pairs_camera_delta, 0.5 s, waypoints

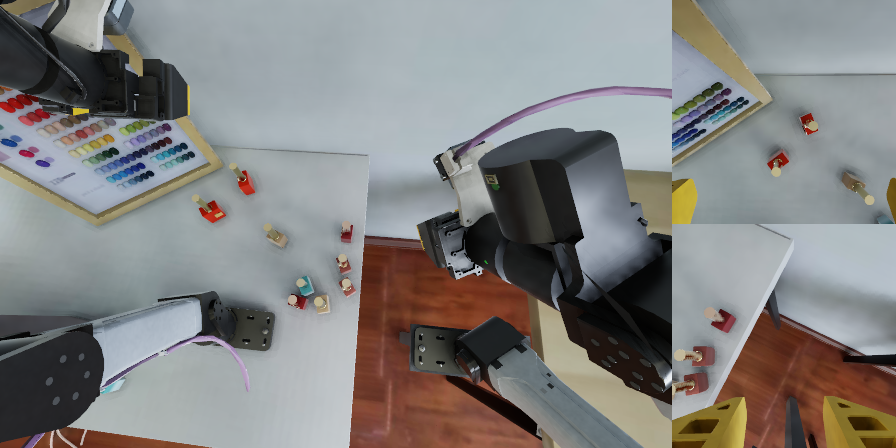R 141 -4 387, -16 -22 96, 93 -36 7, 35. L -251 -159 388, 9 -14 99, 99 7 -8, 93. Camera 606, -6 -31 -95

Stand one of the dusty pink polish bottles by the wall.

R: position x=-122 y=+106 z=+81 rotation rx=+8.4 ry=-10.6 rz=-15.7 grip=-1
